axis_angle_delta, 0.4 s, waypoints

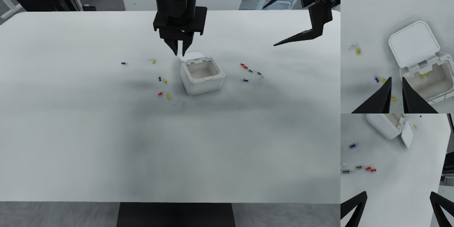R 606 -254 111, 13 74 -66, 61 47 64, 99. L 537 2 80, 20 -6 -98, -20 -98 2, 16. Base. Camera 216 23 288, 51 1 -86, 1 -100 -1

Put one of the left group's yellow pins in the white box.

right position: 0.0 0.0 0.0; rotation: 0.51 0.28 0.81 0.1; gripper: 10.0
left position: 3.9 7.9 -0.9; rotation: 0.02 -0.17 0.99 6.6; gripper: 2.2
base: 0.0 0.0 0.1
